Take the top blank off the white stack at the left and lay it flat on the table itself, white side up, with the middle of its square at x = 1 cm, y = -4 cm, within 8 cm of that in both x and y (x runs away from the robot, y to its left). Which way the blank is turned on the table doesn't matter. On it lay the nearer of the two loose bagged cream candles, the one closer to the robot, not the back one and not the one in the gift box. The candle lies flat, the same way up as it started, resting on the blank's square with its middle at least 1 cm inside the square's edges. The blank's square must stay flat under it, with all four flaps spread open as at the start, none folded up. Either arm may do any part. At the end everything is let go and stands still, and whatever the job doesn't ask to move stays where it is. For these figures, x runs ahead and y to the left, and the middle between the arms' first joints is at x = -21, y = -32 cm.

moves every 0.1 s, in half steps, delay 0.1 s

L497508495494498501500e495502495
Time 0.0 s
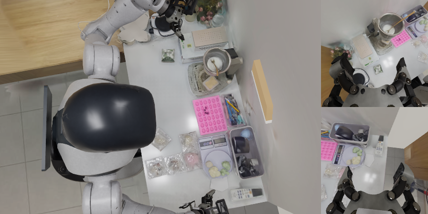C580 R565788190578557524530499405121e445783190 L531755385576559472466499406121e423759378

L486526486477494504500e476506484
L470550475454486509500e451508466
L452572474433474513500e427506448
L432586483418462519500e406498430
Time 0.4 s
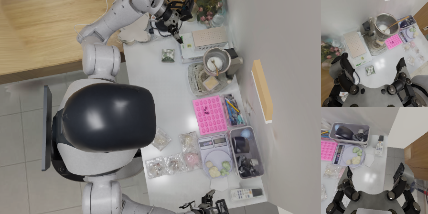C580 R565788190578557524530499405121e445783190 L528761381576554464473475407121e416760373

L413596502411448524500e392484418
L390604529410432528500e384466404
L362610551411418534500e383444394
L329614568417410539500e390422389
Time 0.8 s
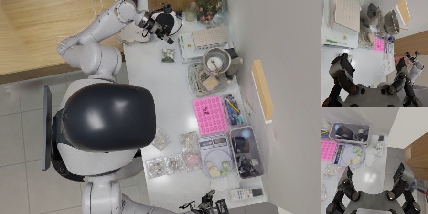C580 R565788190578557524530499405121e445783190 L510778382584542466515421440121e396756356

L297612575429404541500e404406389
L274600571440404545500e423396390
L260580556450408545500e444394398
L267556539461418540500e462400411
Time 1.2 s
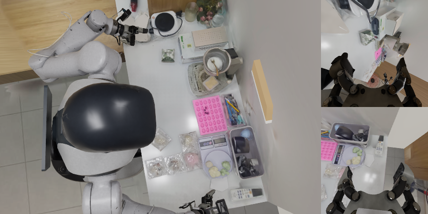C580 R565788190578557524530499405121e445783190 L470799396582557501557418511121e378738334

L292534521470432534500e480412426
L341516509482450525500e491434446
L402506502491470517500e495460467
L460500500497488508500e498482486
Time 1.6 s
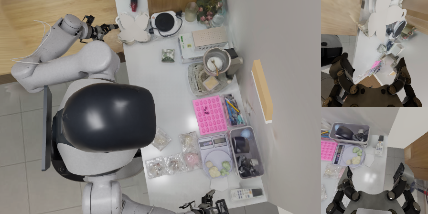C580 R565788190578557524530499405121e445783190 L435805400565574520558436550121e373723321

L490500500
hold
hold
hold
L511524508500500500460
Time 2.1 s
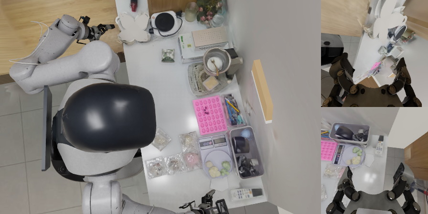C580 R565788190578557524530499405121e445783190 L430805400561576522558439554121e373722320

L524548516500500500460
L536562518498502498460
L537562520498502498460e513562534
L526544514500502498461e513546520
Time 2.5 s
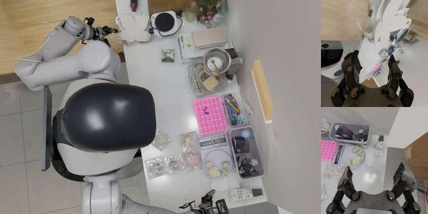C580 R565788190578557524530499405121e445783190 L434815404561576521558439554070e374728325

L526538516500500498476
L523544522500500500492
L525540518
L520532515
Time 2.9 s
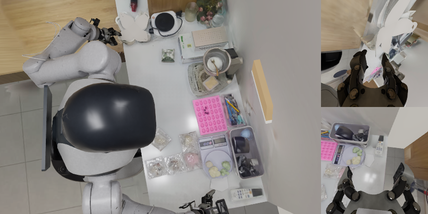C580 R565788190578557524530499405121e445783190 L439822407562576521558438554039e376736329

L511516508500500500461
L506506501500500500461
L500502500500500500475
hold
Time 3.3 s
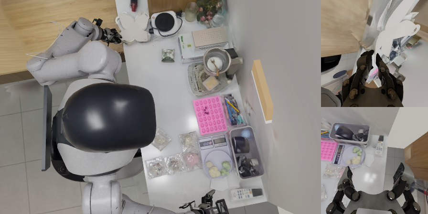C580 R565788190578557524530499405121e445783190 L441826409562576521557438554004e377739332

hold
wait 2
L503474496
L505446495
L509424495
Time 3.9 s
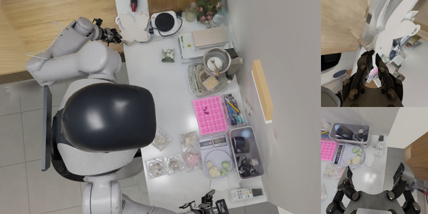C580 R565788190578557524530499405121e445783190 L442825408562576521558439554003e377738331

L509420491
L514420486
L517420484
L509452491
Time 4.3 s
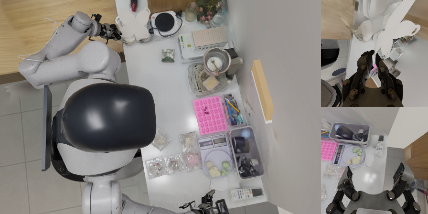C580 R565788190578557524530499405121e445783190 L445808406562576520557439554003e375731327

L500482500
hold
hold
hold
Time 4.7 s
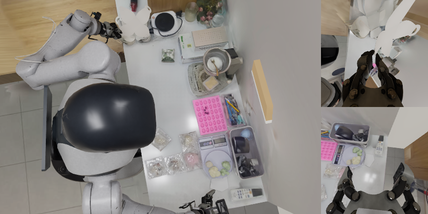C580 R565788190578557524530499405121e445783190 L445804405562576521558438553003e374728325

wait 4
L516502478500512500498
L529504456500522500498
L535504445500532502498
L535504447500536502498
L533504449500538500498e501508518
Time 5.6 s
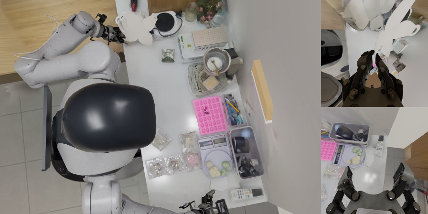C580 R565788190578557524530499405121e445783190 L450804397564576510566438543003e373726327

L533504449498536500498e503514517
L536502451500534500498
L537502449500538500498
L533504447498538500498
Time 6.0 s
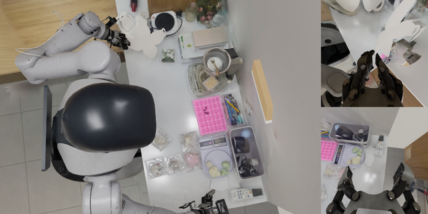C580 R565788190578557524530499405121e445783190 L456805388565576496574438527003e373727331

L533506449500536500498e505514529
L533504449500536500498e508520528
L537502449500538498498
L535502449500538500498
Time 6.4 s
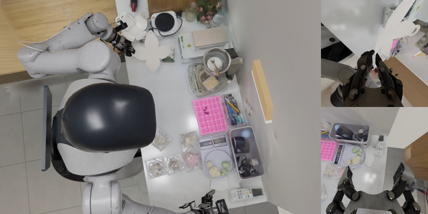C580 R565788190578557524530499405121e445783190 L462805377561576478579439507003e374728337

L535504449498538500498
L535508449500538500498e517520547
L533512449500536500498e521524546
L534518451498536500498
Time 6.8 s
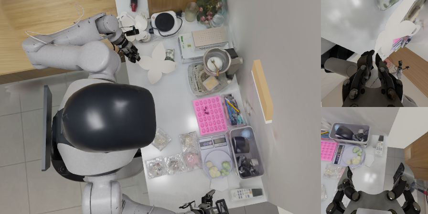C580 R565788190578557524530499405121e445783190 L469807366552576461577439483003e377730349

L532524453500538500498
L530538454500536500498
L528548454498534500498
L517532470498522500498
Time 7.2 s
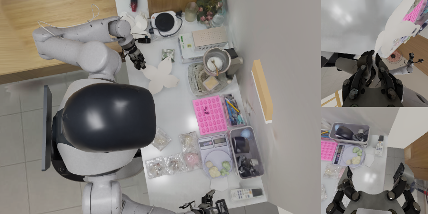C580 R565788190578557524530499405121e445783190 L475813356540576449570439464003e383735360

L516538478500508500498
L516556478
L514548478
L511546484
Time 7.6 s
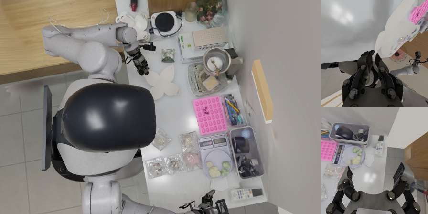C580 R565788190578557524530499405121e445783190 L478822351537576447568439460003e387740364

L508552487
L506546489
L505534493
L505518497500500500532
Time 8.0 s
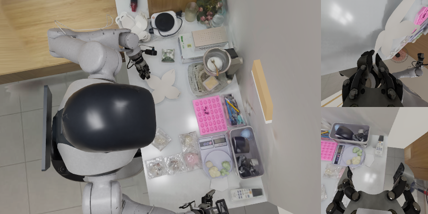C580 R565788190578557524530499405121e445783190 L480831349537576446568439460003e390745364

L502506500500500500532
L502502502500500500524
L500502502500500500506
hold
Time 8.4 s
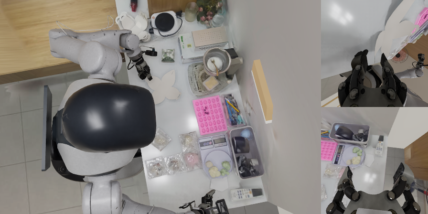C580 R565788190578557524530499405121e445783190 L480832349537576446568439460033e391746364

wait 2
L486474510
L470450520
L474428534
L485418542
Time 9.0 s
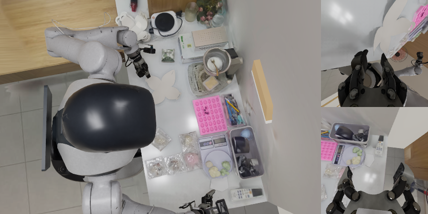C580 R565788190578557524530499405121e445783190 L477825351537575446568438460034e388741364

L497448528
L498484510
L498500500
hold
